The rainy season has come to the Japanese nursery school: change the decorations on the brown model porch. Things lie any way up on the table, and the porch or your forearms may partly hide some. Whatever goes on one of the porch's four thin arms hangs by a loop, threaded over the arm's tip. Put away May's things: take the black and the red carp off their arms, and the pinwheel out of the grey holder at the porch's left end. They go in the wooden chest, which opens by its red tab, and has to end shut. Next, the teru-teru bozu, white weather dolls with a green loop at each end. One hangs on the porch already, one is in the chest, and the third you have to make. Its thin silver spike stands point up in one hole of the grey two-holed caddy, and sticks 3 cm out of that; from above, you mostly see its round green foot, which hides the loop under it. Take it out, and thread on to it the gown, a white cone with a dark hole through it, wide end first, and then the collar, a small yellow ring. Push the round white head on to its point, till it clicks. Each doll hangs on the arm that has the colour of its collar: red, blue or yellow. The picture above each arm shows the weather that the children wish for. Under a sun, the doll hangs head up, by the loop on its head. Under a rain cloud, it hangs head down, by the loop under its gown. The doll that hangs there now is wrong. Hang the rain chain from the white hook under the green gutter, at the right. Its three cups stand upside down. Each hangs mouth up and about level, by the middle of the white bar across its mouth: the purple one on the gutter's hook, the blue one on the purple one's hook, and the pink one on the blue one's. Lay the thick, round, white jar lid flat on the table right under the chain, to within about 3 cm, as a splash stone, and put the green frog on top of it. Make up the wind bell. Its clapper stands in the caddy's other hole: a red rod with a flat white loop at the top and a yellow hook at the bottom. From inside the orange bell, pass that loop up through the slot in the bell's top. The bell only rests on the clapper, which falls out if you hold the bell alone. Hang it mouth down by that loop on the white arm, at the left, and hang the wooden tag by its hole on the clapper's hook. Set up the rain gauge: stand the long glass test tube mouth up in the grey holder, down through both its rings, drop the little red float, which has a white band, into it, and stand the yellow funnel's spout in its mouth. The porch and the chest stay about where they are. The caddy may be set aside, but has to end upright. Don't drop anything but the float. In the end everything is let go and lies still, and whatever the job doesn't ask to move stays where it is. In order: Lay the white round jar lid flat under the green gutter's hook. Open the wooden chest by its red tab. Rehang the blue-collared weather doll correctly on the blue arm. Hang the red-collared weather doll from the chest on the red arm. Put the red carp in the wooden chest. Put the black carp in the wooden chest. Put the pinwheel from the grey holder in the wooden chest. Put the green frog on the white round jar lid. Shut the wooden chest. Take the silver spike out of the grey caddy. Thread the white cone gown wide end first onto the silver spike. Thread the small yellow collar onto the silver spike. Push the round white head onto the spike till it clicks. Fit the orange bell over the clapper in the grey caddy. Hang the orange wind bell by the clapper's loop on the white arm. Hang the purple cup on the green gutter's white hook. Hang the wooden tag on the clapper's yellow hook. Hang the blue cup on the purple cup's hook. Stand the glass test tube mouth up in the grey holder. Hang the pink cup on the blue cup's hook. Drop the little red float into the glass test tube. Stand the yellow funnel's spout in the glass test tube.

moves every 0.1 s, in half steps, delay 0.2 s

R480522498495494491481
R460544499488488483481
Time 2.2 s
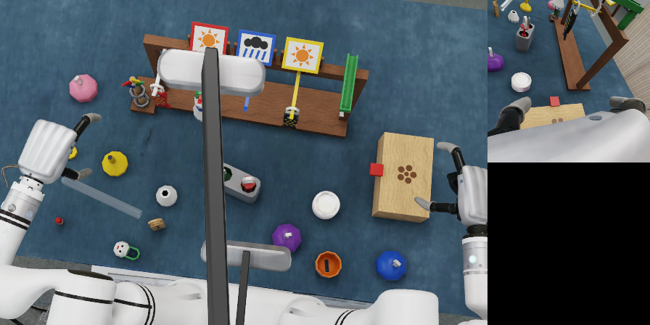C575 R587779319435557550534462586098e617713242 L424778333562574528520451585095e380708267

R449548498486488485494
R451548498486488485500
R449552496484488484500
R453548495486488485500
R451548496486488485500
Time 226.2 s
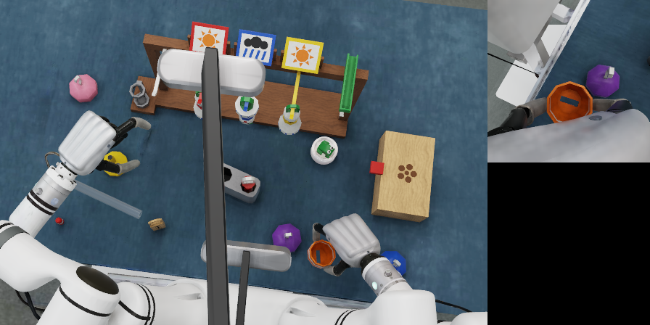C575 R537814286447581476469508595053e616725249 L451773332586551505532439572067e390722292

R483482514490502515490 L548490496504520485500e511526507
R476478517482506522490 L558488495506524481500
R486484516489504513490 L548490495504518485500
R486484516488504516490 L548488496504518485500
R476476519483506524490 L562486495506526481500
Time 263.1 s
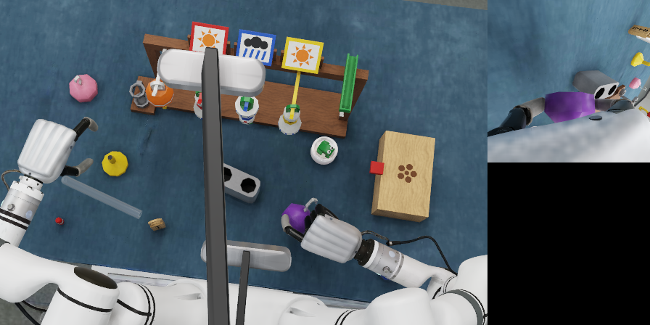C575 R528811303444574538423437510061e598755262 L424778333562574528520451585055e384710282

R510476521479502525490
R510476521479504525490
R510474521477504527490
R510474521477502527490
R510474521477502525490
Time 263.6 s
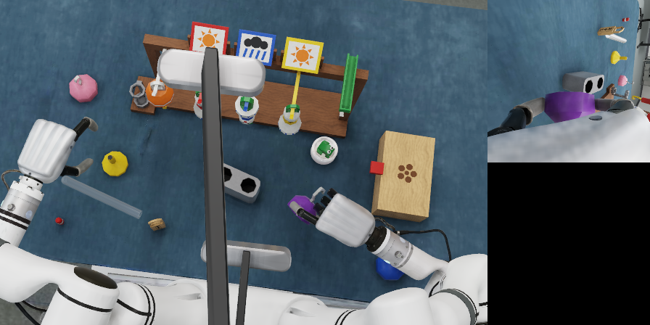C575 R530806307427565521441424528061e595758262 L424778333562574528520451585055e384710282

R508474521477504525490
R508474521477504525490
R510476521477502525490
R512476521477502525490
R513476523477504525490
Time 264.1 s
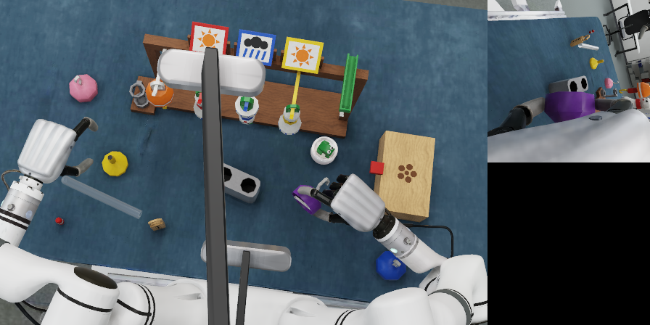C575 R532799311413549508460422548061e593760262 L424778333562574528520451585055e384710282

R513478523477504525490
R512480521477502525490
R514480520477502525490
R517480522477502525490
R517482522475502525490
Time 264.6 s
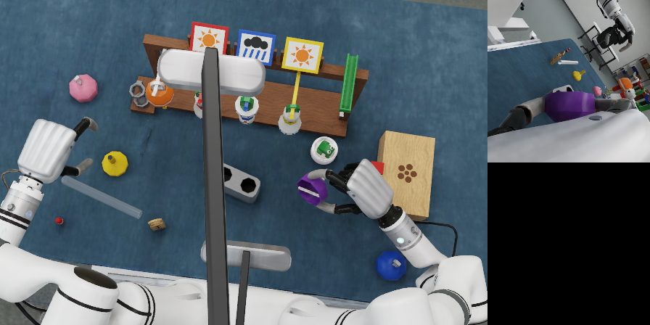C575 R535793316404528499479428566061e592761262 L424778333562574528520451585055e384710282

R517484522477502525490
R519482522477502525490
R517484522477502525490
R517484522475500527490
R517484522475502527490
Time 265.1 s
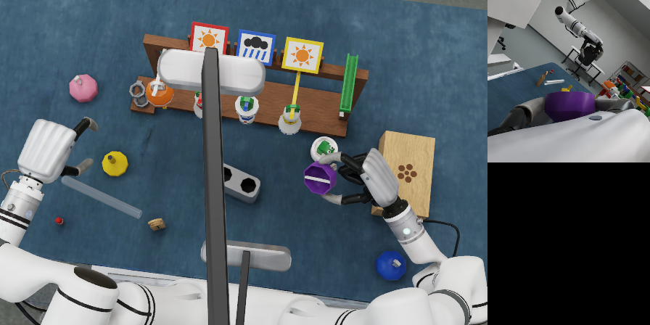C575 R539788321400502495495442581061e592761262 L424778333562574528520451585055e384710282

R517484522477502525490
R517484522477502525490
R515484524477502525490
R513482525475502527490
R511482525475502527490
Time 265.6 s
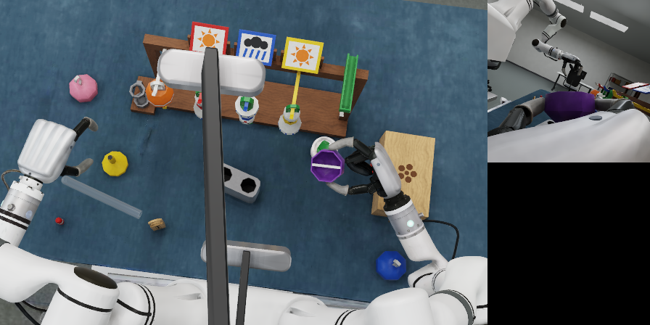C575 R542784326403476497507462592061e595759262 L424778333562574528520451585055e384710282

R509482523477502527490
R509482525477502527490
R507482525475502527490
R505482526475504527490
R503480526477502527490
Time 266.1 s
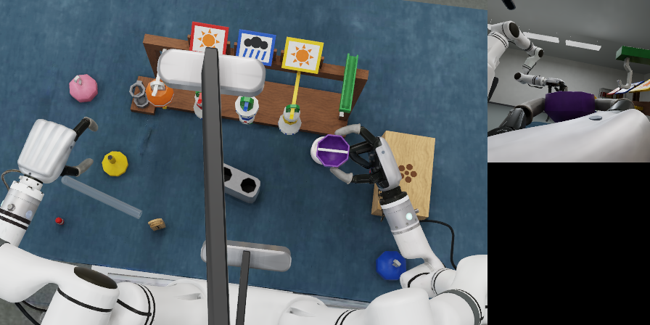C575 R543780332412452507514487598061e598755262 L424778333562574528520451585055e384710282

R504488516488502516490
R503496506
hold
hold
hold
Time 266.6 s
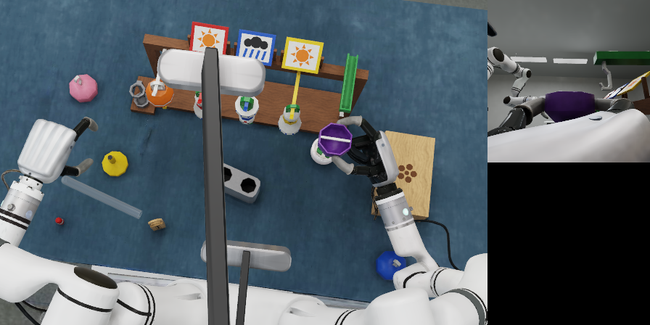C575 R544777335419443513516499599061e600753263 L424778333562574528520451585055e384710282

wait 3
R506500515
R508498531
R508496537502502498490
R506498538
R505488522
R501476506
R500470500
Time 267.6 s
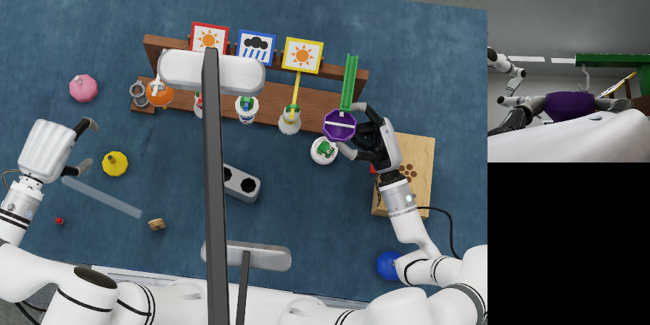C575 R546776342419444514518499598061e600752266 L424778333562574528520451585055e384710282

R502470502
R503482508
R504494516
R502500520
R502500518
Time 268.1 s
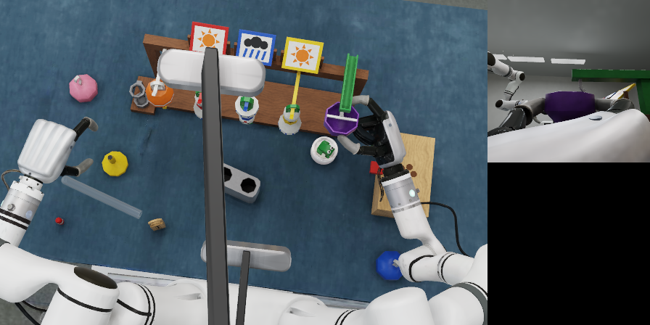C575 R546771344419443514517499598061e602748266 L424778333562574528520451585055e384710282

R501500512
R499506506
R498512502
R498514500
R498510498
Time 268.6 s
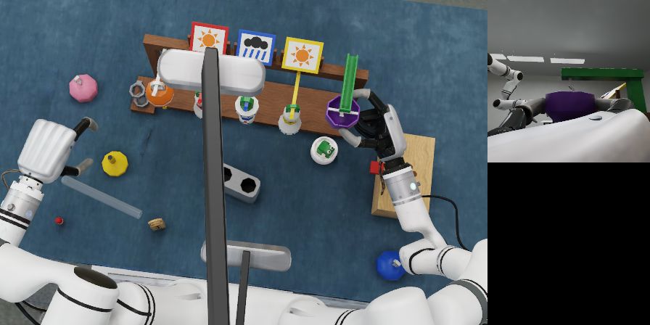C575 R547772347419444514518499598061e601748268 L424778333562574528520451585055e384710282

R496506498
R496502498
hold
hold
hold
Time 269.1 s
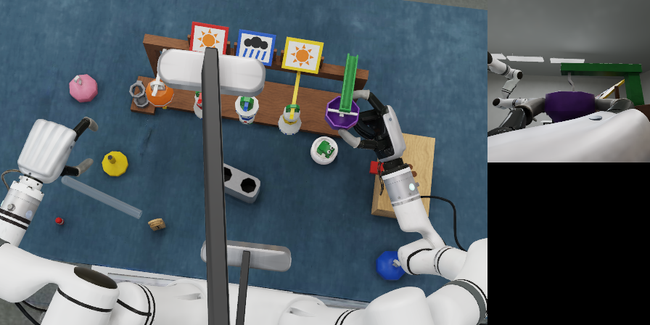C575 R546773347419444514518499598061e600750268 L424778333562574528520451585055e384710282

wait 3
R500500500502500500525
R500500500502500500525
R500500500500500500520
R500500500500500500506
hold
hold
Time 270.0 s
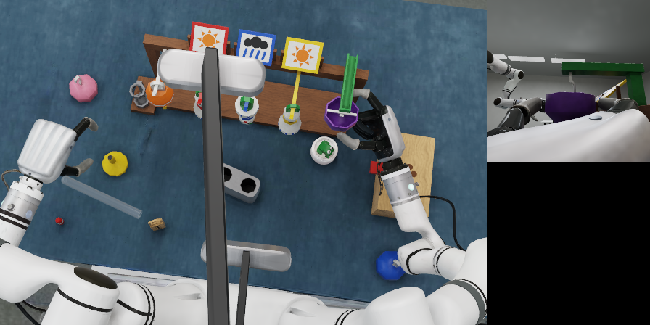C575 R546773346419443513517498598074e600751268 L424778333562574528520451585055e384710281

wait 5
R526516495 L509516487507502511492
R549532490 L517532476515506524492
R538530494 L518524478510504515500
R531518486500506484481 L516522478510504517500
R538514478499510472481 L519530472515506526500
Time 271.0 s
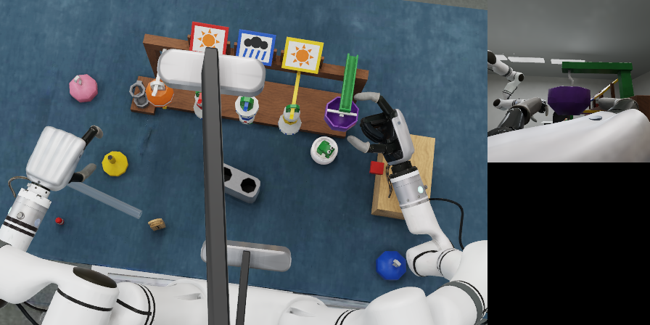C575 R553778346419444514518498598074e600751266 L426782330553578532528448581053e383716280

R543508475498512468492 L524534467517508526500
R535502476498512468500 L525532469519506526500
R533498474498514468500 L525530469519506528500
R533498474498514466500 L525530469517506526500
R533498476498512468500 L524534467517506526500
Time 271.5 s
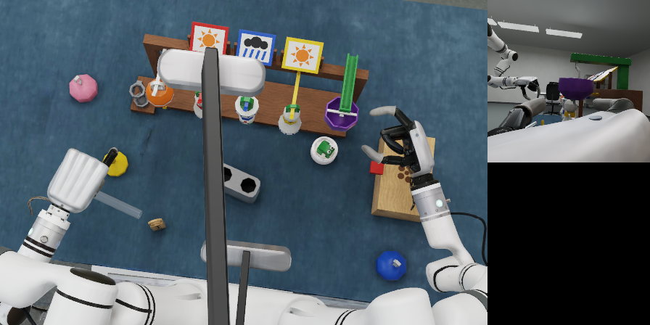C575 R561780339407470523526491596061e608743259 L431790323532584544548446569053e384727276

R535498476498512468500 L526538465517506528500
R535498474496512468500 L528542463517508528500
R533498474496512468500 L528546463515508528500
R533498476498512466500 L528548463516506530500
R533496476498512468500 L530546460515506528500
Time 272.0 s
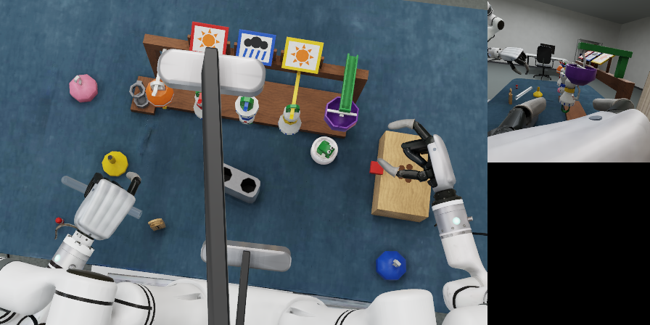C575 R569780333406500533532482593061e614731251 L437800315512582557566451557053e386740270

R533496476498514468500 L530542460517508528500
R533496476498514468500 L530538460518508530500
R533494476498512468500 L528530463517508528500
R535494476498512466500 L528526465517506528500
R535494476498512468500 L527520469519506528500
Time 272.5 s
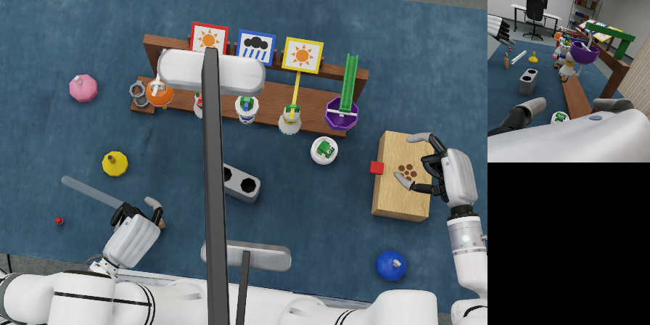C575 R577780326415531543535473590061e617721243 L444809306494571570582464544053e392752261

R533494474498512468500 L527518471519506528500
R533494474500512468500 L521520475519506528500
R533492474500512468500e498478486 L521524475517506528500
R520494486498506482500e500484496 L518528480517506528500
R506496495 L516530482515506524500
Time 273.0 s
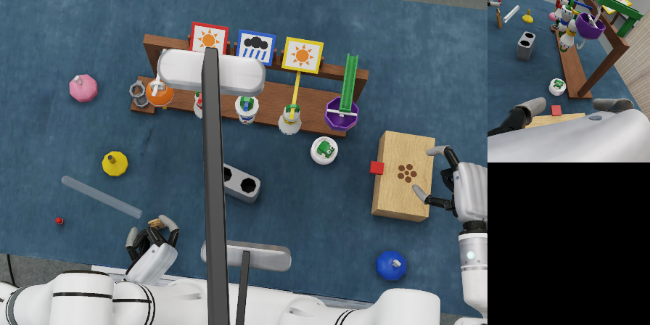C575 R586779320434556550533462586061e617715237 L449814299480553582592481535053e398759254

L513524486512504519500
L509520491508502513500
L507518493505502511500
L505516493505502509500
L506514495505502507500
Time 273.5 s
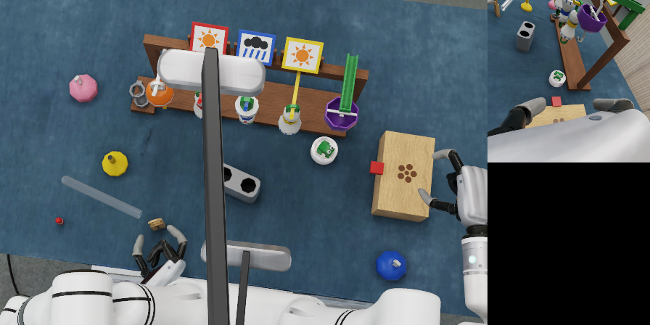C575 R586779319435557550533462586061e617713236 L451820296475541588595494530053e404764250

L506512495505500507500
L506512495505500507500
L506512495505502506500
L504508496504502504500
L504502498
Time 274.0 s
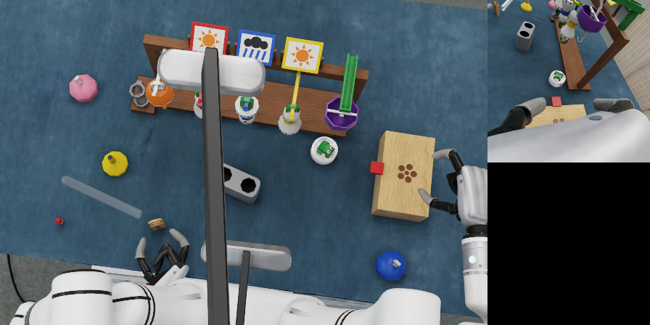C575 R586779319435557550533462586060e617713236 L452824295473535590596499529053e408766248

hold
hold
hold
L499506512
L495510523
L491508527
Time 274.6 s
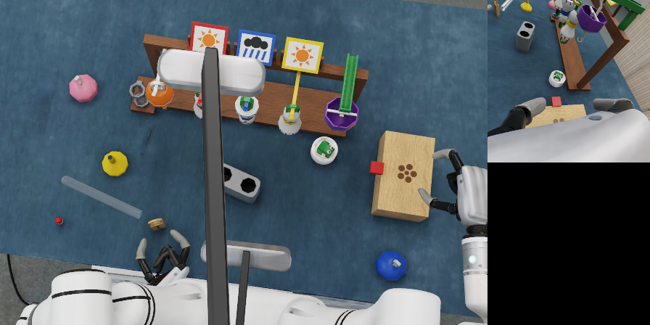C575 R586779319435557550533462586060e617713236 L452825295474535590596499528053e409767248

L495508523
L496508519
L497504512
L497502510500500502491
L497504512500500502491
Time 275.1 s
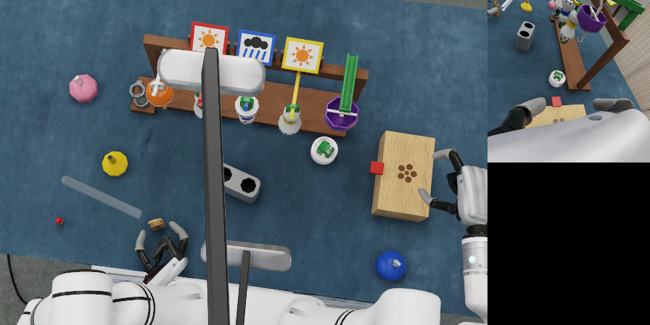C575 R586779319435557550533462586060e617713236 L451827300473534590596499529053e410768250

L493506513
L493506513
L497504510
L499502506
hold
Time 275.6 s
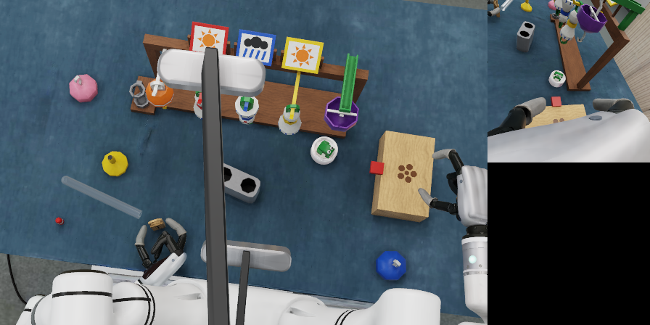C575 R586779319435557550533462586060e617713236 L450828303473534590596500528043e411768251

L500500502500498500460
L500500502500498500460
L500500502500500500478
L498500502500500500478
L498500500500500500478
